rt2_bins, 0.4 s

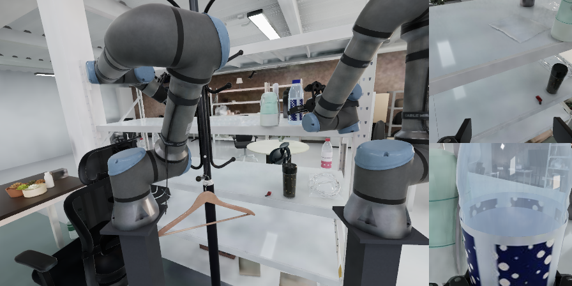R 528 -271 494, 82 48 -29, 51 -86 1, 70. L 423 295 550, 58 -57 -59, -70 -71 0, 87. Camera -565 -1 588, 97 14 -21, 13 -99 -7

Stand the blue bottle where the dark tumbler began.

0 128 128 128 128 128 127 1 128 128 128 128 128 128 0
